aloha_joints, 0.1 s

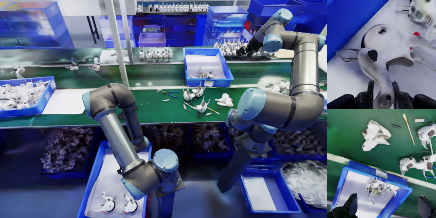R joints 45 -127 112 -96 -70 -40, 374 -364 425, 48 1 -88, 1 100 1, 87. L joints 104 -30 134 -175 -92 -1, 238 492 -270, -32 -11 -94, -28 96 -2, 27. Camera -342 450 927, 66 -26 -71, -37 -93 0
[1.817, -0.521, 2.338, -3.055, -1.612, -0.021, 0.31, 0.783, -2.216, 1.949, -1.676, -1.228, -0.697, 1.00]

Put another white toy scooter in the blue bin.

[1.831, -0.459, 2.304, -3.082, -1.635, -0.010, 0.00, 0.783, -2.216, 1.949, -1.676, -1.228, -0.697, 1.00]
